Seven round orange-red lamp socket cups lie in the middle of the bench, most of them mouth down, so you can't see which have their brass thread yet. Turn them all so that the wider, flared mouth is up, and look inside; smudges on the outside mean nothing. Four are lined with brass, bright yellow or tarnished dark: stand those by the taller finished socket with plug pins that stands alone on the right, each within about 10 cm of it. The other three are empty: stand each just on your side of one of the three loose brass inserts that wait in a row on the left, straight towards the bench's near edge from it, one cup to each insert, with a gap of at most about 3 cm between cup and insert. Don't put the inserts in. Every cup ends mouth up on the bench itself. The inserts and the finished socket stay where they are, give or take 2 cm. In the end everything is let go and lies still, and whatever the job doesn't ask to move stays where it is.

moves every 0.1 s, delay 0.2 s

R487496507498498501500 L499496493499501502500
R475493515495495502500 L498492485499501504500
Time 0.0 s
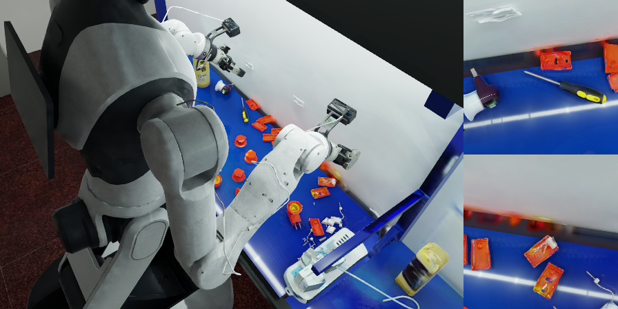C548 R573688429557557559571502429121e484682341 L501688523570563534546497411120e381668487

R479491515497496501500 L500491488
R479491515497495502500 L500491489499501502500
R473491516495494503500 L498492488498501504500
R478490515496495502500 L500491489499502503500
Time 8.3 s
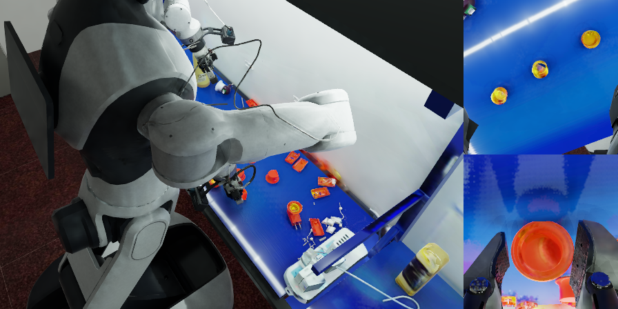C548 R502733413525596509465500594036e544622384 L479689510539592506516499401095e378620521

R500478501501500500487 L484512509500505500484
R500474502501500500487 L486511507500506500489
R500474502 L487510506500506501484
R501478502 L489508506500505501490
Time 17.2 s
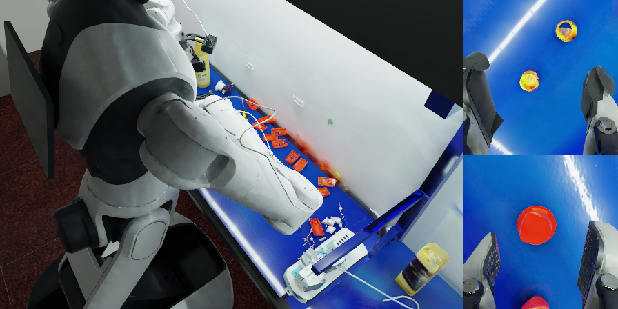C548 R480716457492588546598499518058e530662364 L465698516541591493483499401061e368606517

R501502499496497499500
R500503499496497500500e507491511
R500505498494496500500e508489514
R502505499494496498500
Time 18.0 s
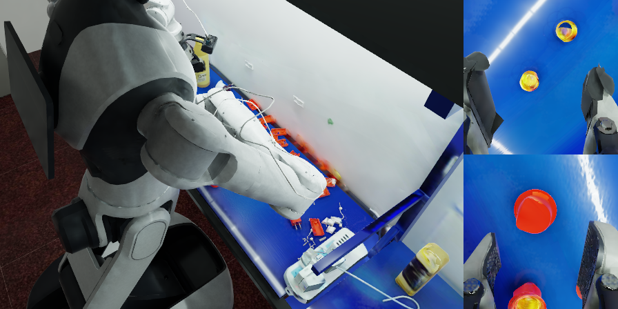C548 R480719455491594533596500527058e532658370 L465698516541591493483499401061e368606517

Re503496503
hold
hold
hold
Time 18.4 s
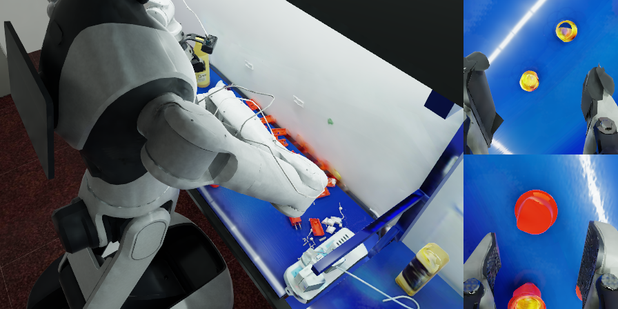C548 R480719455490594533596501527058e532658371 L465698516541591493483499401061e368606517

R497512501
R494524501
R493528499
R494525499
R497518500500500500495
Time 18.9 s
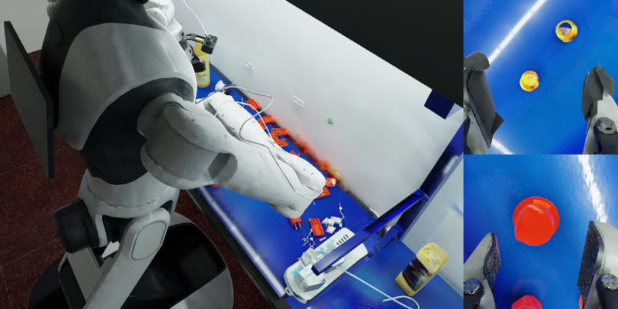C548 R479725456490594533596501527058e531659371 L465698516541591493483499401061e368606517

R497514499500500500495
R497507500500500500460 L506496490499501497500
R498503500499500500460 L511492480497502494500
R499495500500500500472 L515489471496503492500
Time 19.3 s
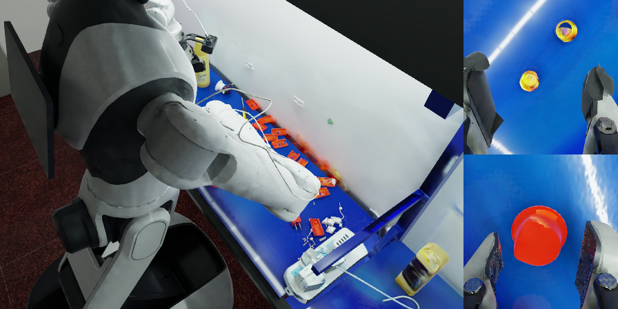C548 R478732456490594533596501527043e529661371 L466697515543590492483499401061e368606517

R499489500500500500487 L516489469496503492500
R500488501500500500487e506493504 L512491473496503494500
R503482501501502504487e508492495 L513491473496504493500
R504475500503503509490 L516489470496504491500
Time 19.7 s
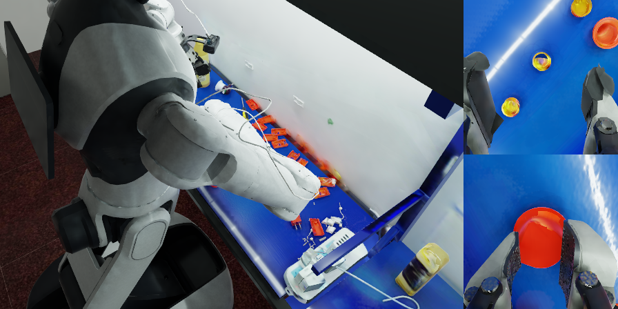C548 R478730455490594532596501526028e530661371 L472693506551585487480497402061e368606517

R506478501503503508490 L513492474496503493500
R512477500503504509490 L511493476496503494500
R516472498503505512490 L513493476496503493500
R520473499503506511490 L512493477496503494500
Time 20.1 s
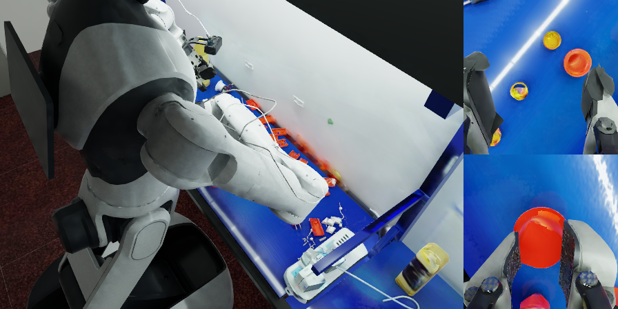C548 R479720455480592535597512523028e533658365 L478689496559578480475495403061e369607517

R521475498504506512490 L512494478496503493500
R523474497504506515490 L514492476495503491500
R520482498503505511490 L509495481496503494500
R521484499503506511490 L508496483496503493500
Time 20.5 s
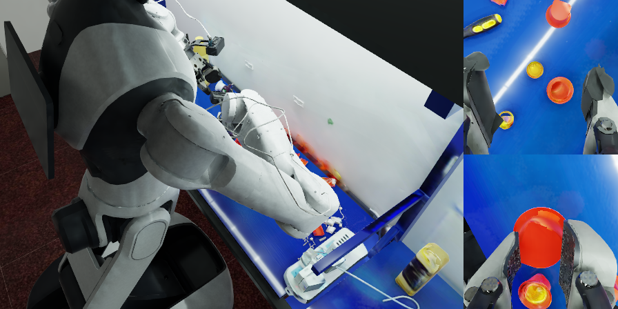C548 R487709454465585541594530517028e536655355 L484686487567570474470493405061e370611518

R521482497503507515490 L511495480495504490500
R528481498504509517490 L512496478494504490500
R525483498504508518490 L511496479494504490500
R523486498504508517490 L510496482494504490500
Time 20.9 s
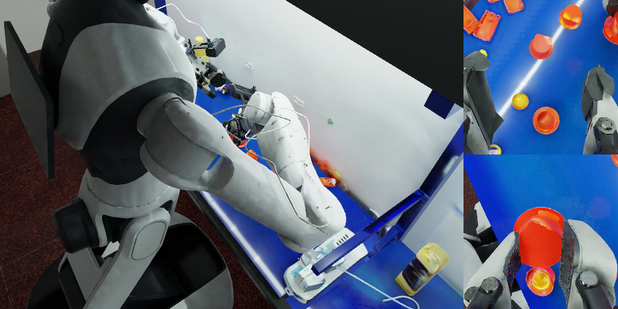C548 R495701454453574548587548511028e536653346 L488684481574559467465492407061e371614518

R522487499504509517490 L509498483494504490500
R519489499504509518490e491505486 L509498485495504490500
R518490499504508518490e491507489 L509499486495504490500
R515491499504508518490 L508499488494504490500
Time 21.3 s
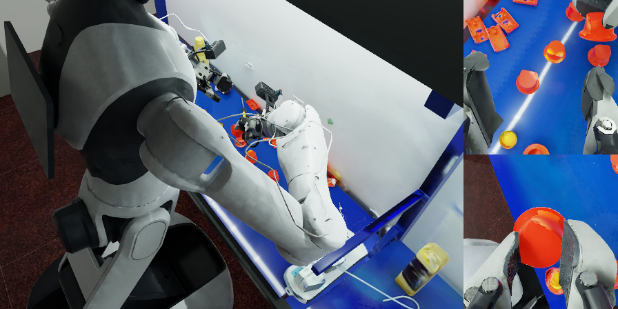C548 R502696454442560556575566506028e535652339 L492682475579546460459491409061e372620518

R514492500503508517490 L507500488494504490500
R512493501503508518490 L507500490494504490500
R512492501504508518490 L507500490494504490500
R510494502504508518490 L506501492495504490500
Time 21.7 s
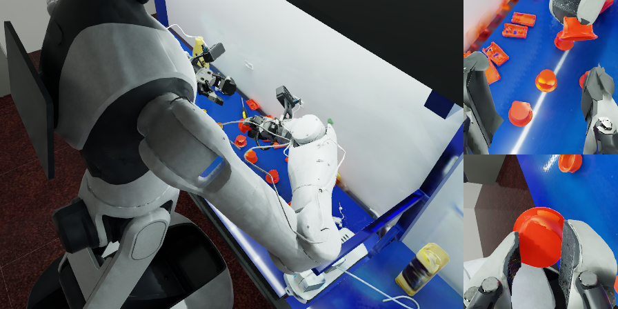C548 R508690454435538566553585503028e532655335 L496681470583528451452492413061e375627517

R508494503504508518490 L505501492495504490500
R505494504504507518490 L505501493494504491500e505524492
R503494505504507518490 L505501493494504490500e506525491
R501495505504507518490 L506500496494504490500
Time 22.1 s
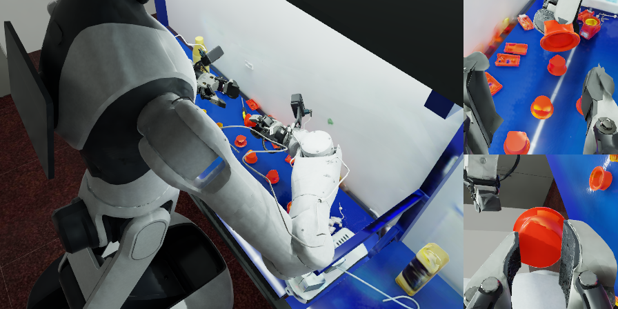C548 R511687455436517575529595503028e528658334 L498681467582513445445494417061e378635516

R499496505504508518490 L505501496495504490500
R497498505504508518490 L505501496495503490500
R496499505504507518490 L505501496494504490500
R496499504504506516490 L505501496495504491500
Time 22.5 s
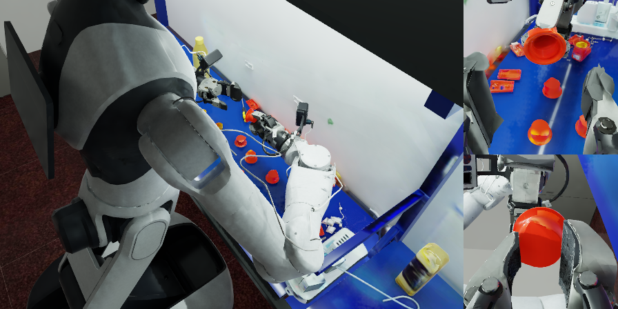C548 R511684457441500581508599506028e525662334 L499680465580498441441497420061e381643513

R496499504503506515490e482515501 L505501498496503492500
R498500502502504509490e487510500 L503500498498501495500
R499501501501501503490 L502501499
hold
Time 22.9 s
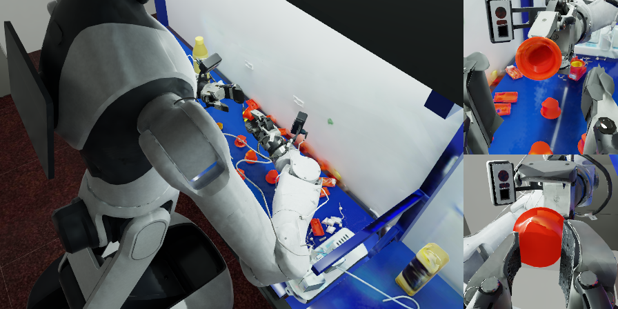C548 R510684458450484585486598511028e519666334 L501681464576484437437500423061e385649511

hold
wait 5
L509501493
L517502486
L520501484
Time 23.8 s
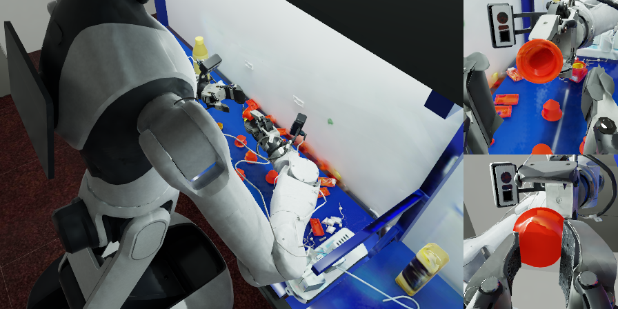C548 R510684459450483585486598511028e518667334 L502681463577484438437500422061e387651510

L518501487
L514501491499500500494
L510501493499501500494
L505501497500501500464
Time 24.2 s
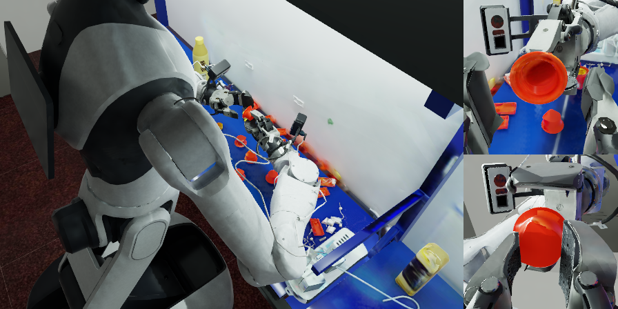C548 R510684459450483585486598511028e518667334 L508682458576484438437500423060e391655508

L502500499501500500467
L501500500501500500478
L501500500500500500487
L500500500500500500488
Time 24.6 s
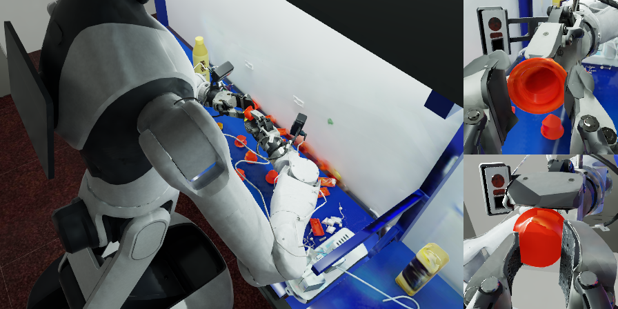C548 R510684459450483585486598511028e518667334 L510682457576483437436500423035e393657507

L500500500500500500488
R500500499500500500517
R500500499500500500517
R505501495500500500520 L497499503
R510503491499500500509 L494498505
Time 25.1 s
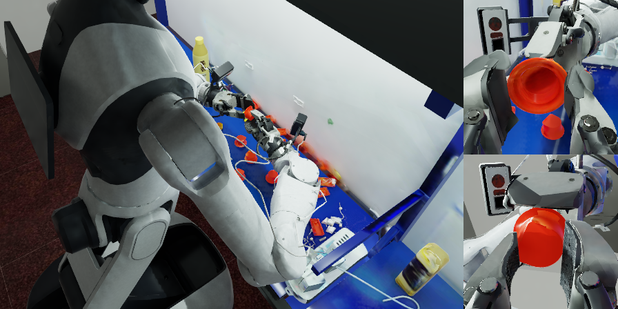C548 R510684459450483585486598511035e519667334 L510682457576483437436500423035e392656507

R517508486497499495505 L485501515502498505490
R520509483495498490500 L477504523503496509490
R516506488496499492500 L483504517503497506490
R512507490497499492500 L483507515502498506490
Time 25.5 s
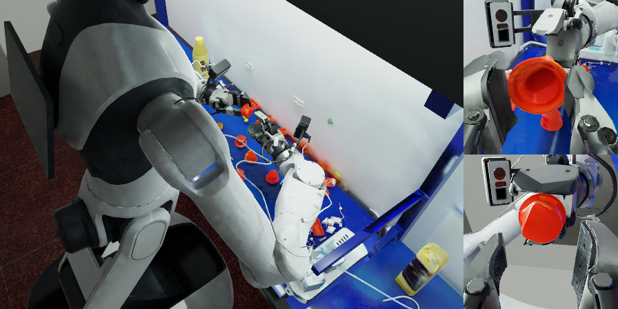C548 R514685455448487584490599509049e520665333 L506682460578487439438498422035e389653509

R510512488496498490500 L479510520502496508490
R514514485495498489500 L474513527504495510490
R510508491496498493500 L484508515503498506490
R508509492496498493500 L485508515502498506490
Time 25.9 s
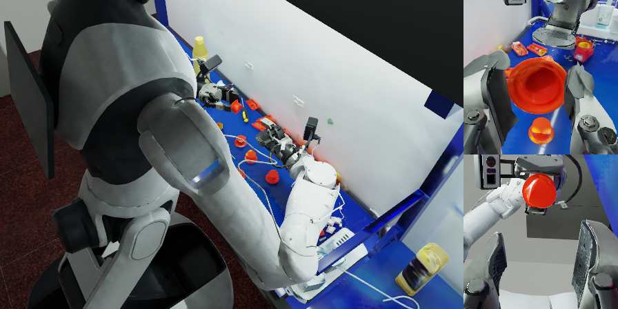C548 R518689450445498583503600505049e523662330 L498686468582497443443494418035e381645512

R507513490496497490500 L480512520502496508490
R509515488495497489500 L475516525504495510490
R509515488494497488500 L476516524504496510490
R508516488493497486500 L476516524504495511490
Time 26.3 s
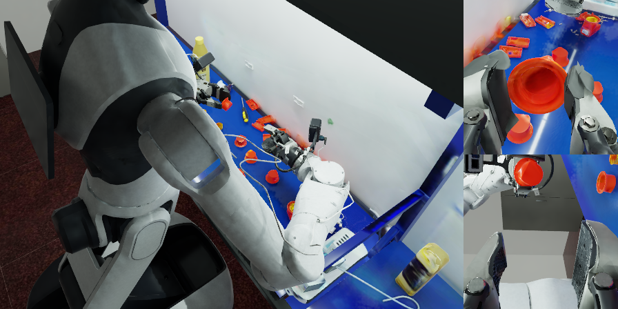C548 R522693446442510580517599500049e525658329 L489691477585510448448491415035e375636514

R506512491495498489500 L482512519503496509490
R505513492495497488500e501497497 L481513517503496511490
R505517491493496485500e501496497 L479516520504494513490
R506515491493496484505 L478517521505494514490
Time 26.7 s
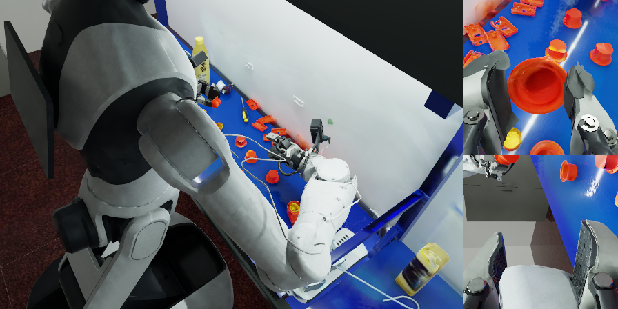C548 R524698443441525577532594494049e527656328 L482696484585522453455488412035e371627515

R506514492493496484505 L480515518505494514490
R505514493493496483500 L483513516505494514490
R504513494493496483500 L484513514505494514490
R503512494493496483500 L486512513504494514490
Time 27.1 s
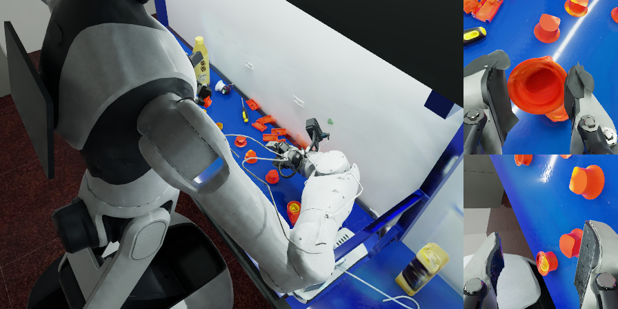C548 R526705439445545570554583488053e528654327 L474702492583541463466485407035e369618516

R502511495493495484500 L487511511504494514490
R502510496493495484500 L490509510505494514490
R502509496493495483500 L492507509505494513490
R501509496493495483500 L494505508505494513490
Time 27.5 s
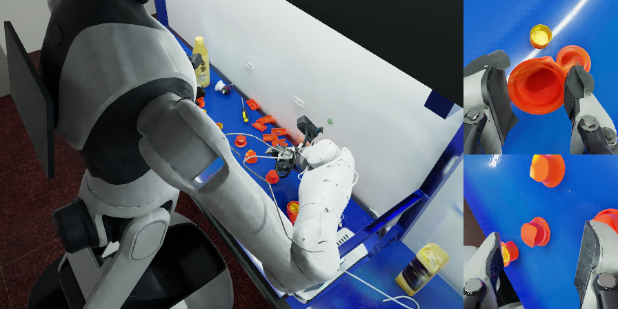C548 R527711437456566560575564485054e530651326 L468709498574562475480485403035e368612517

R500508497493495484500 L494506507505494513490
R500507497493495484500 L496504505504494513490
R500506499493495484500 L497505505504494513490
R498504500496497491500 L501500502503497506490
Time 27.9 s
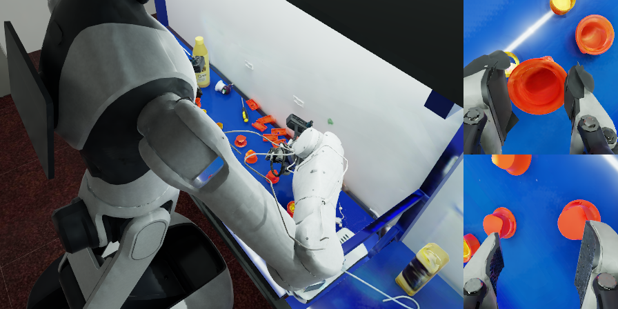C548 R529715436468580552588545484054e531650327 L465712500563576485490488401035e368610517

R498503500497497491500 L502500501503497507490
R501506498495497487500 L499504503503495511490
R498503500496497490500 L502500500502496506490
R498503500495496490500 L502501500503496507490
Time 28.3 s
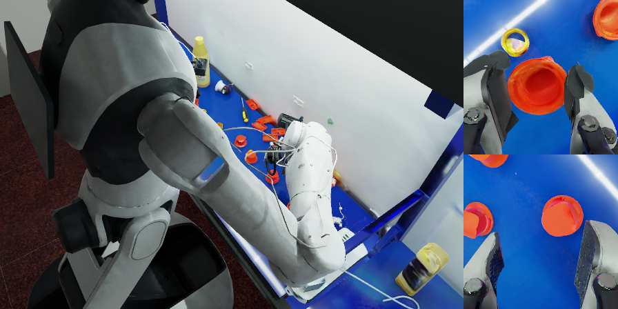C548 R529717435481587545595528486054e532650329 L463715502552585492499492400035e368612517

R501505499494496486500 L499504501504495512490
R499504501494495486500e500508511 L503502500503495511490
R498504500495496487500e500507512 L504501500503495509490
R497503501497498493500 L504500500502497504490
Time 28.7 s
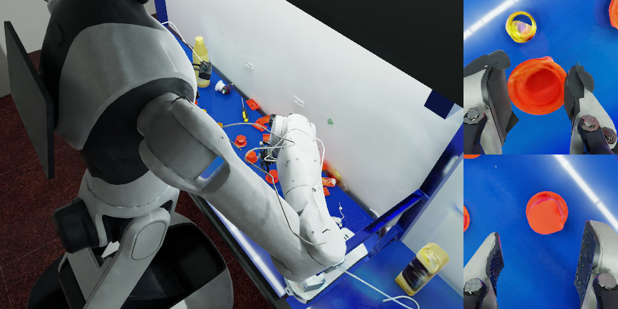C548 R530718435497593536599507491054e533652333 L462717503536593500508497400035e370619517

R496502500 L504498499e500508498
L502499501e498504498
hold
hold
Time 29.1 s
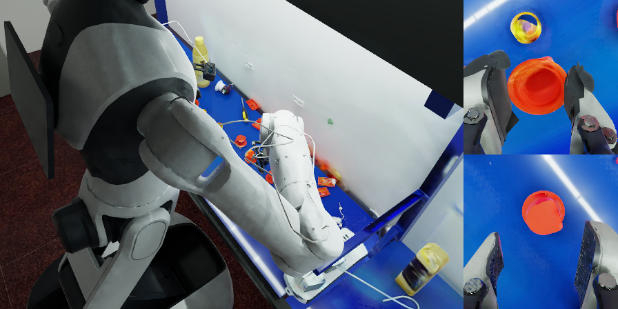C548 R529719435502594534600500493054e533653335 L463717503533594503511500401035e372623517

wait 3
R500512501 L496511496
R500524502 L493522492
R498528501 L491527491
R497525500 L494524493
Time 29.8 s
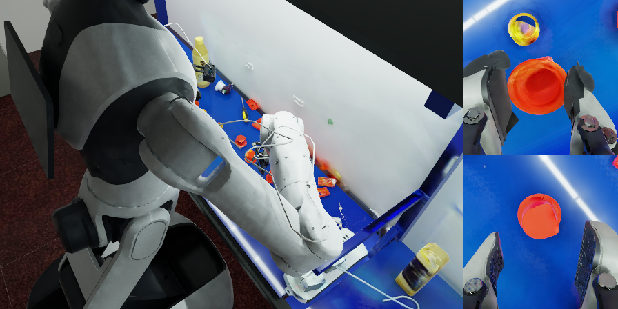C548 R530723436503594534600500492054e532654336 L462721502534594503510500400035e372626516

R498519500 L497518497
R497515499 L498514498
R498508500500500501460 L499508500500500500516
R498503500500500501460 L499504499500501500516
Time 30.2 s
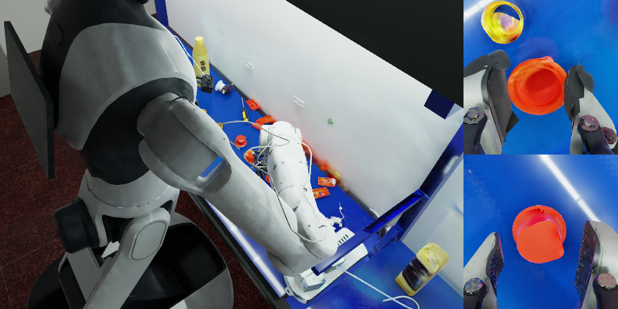C548 R530730436503594534600500492054e531656337 L461728500533594503510499401035e372630515

R498494500501500500472 L500494499500501500515
R498486500501500500480 L500486499500500500505
R499476501503501506480 L502472500499502496500
R500469503505503511480 L504463500498504491500
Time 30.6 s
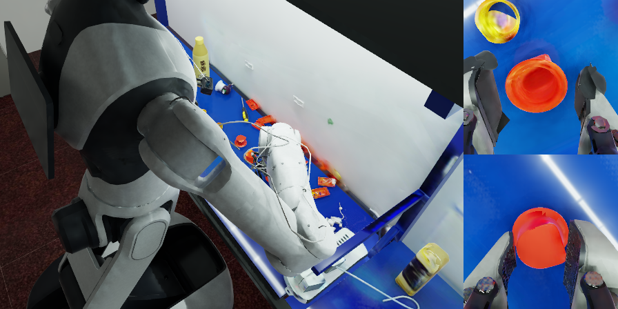C548 R529730435502594534600500492035e531656336 L460727499533594502510499400052e371627516

R502462505506505513490 L509455494497506488500
R499458508507505515490 L514451487496506487500
R497459511508505515490 L522452480496507486500
R497462512508505515490 L526457476496507486500
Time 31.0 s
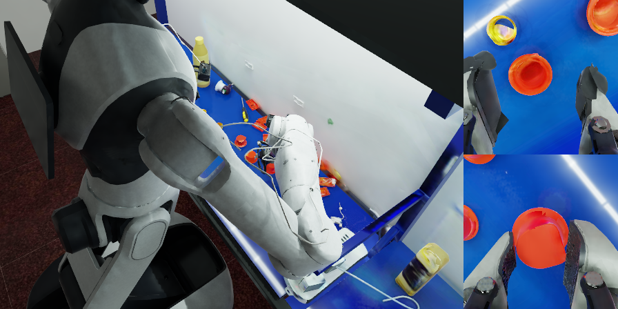C548 R527718437488591539598518488035e532653334 L463713497545589496504494400052e369617517

R495468513508504516490 L529463474496507486500
R495472513507505516490e496505500 L529468475496507486500
R493477513507505516490 L528473476496507485500
R491479513508505517490 L526477477496507485500
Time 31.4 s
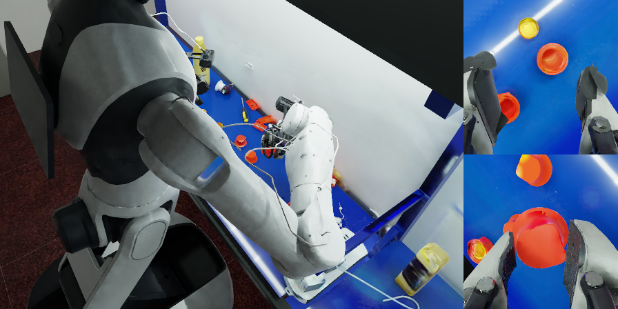C548 R524702443469580551589544485035e532652332 L475695487562577485491488401052e368610517

R492482513508505517490 L523482478495506486505
R492484512507505516490 L521485480495506486505
R492486511507505516490 L518489483495506487500
R492488511508505517490 L517491484495506487500
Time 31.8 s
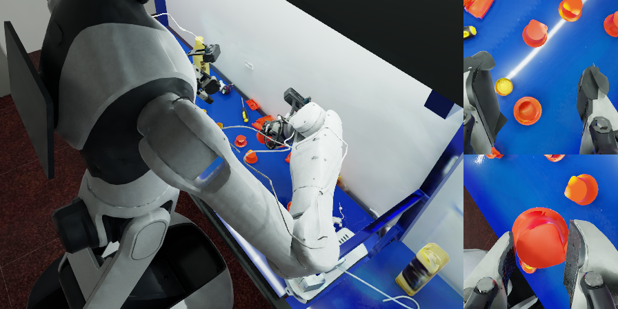C548 R520695447456568559576563485035e531655332 L484688479574563475480486403055e369615517

R493490510508506517490 L515492486495506486500
R493492509507505517490 L514494487495507486500
R493493508507505517490 L512497489495506487500
R494494508507505517490 L511497490495506487500
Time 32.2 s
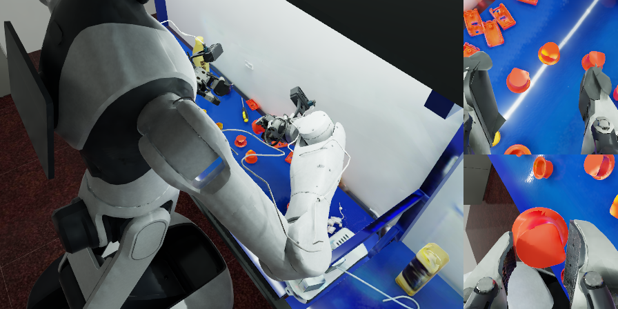C548 R517690451446549568558580488035e527658332 L491683473582545464467486407057e370622516

R494495507507505517490 L510498491495506487500
R494496507507506517490 L510498493495506487500e504528491
R495497506507506517490e482516502 L508499493495506487500e505528490
R495497505507505517490e481517503 L508499495495505487500
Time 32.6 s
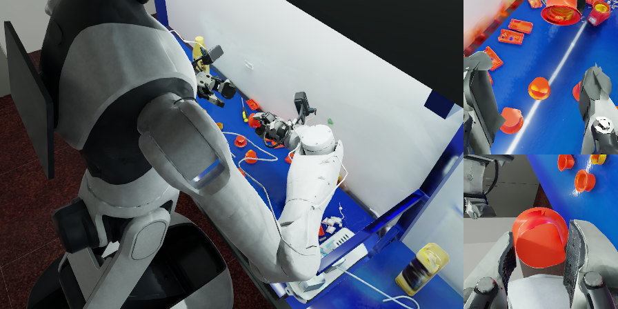C548 R513686455441526577534594494035e522663333 L496681468585523452454488412057e372633514

R497499503504503511490 L505501498497503493500
R498499502504503511490 L505500498497503492500
R498496503506504513490 L505497496497505489500
R498500502504503510490 L504500498497503492500
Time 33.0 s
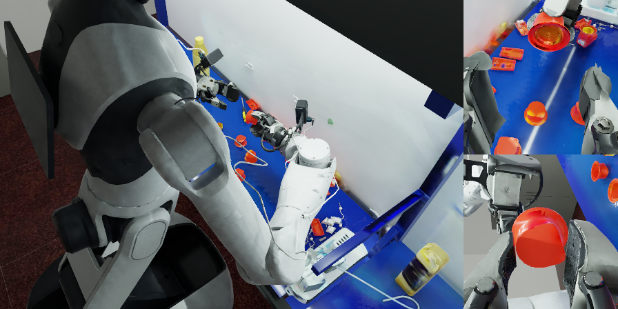C548 R512685457442511581518598499035e517668334 L498681466584510447448491415057e375640512

R498500502504503511490 L505500499497504491500
R498497503506505515490 L505499497496506488500
R497499503506505516490 L506500497496505488500
R497500503506504514490 L505501498496504489500
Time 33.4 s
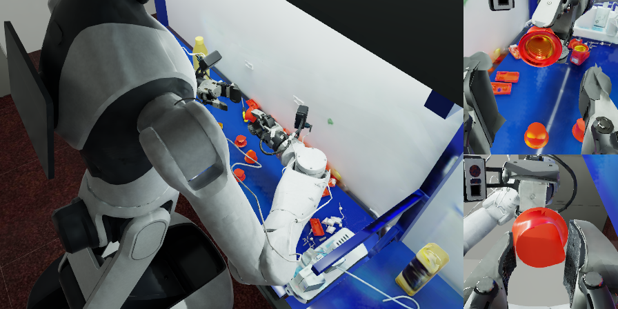C548 R511684458445496583501600505035e513671335 L499680464580495441441496420057e378647509

R499500501504502508490 L504501499497503494500
L503501501
R502499500
hold
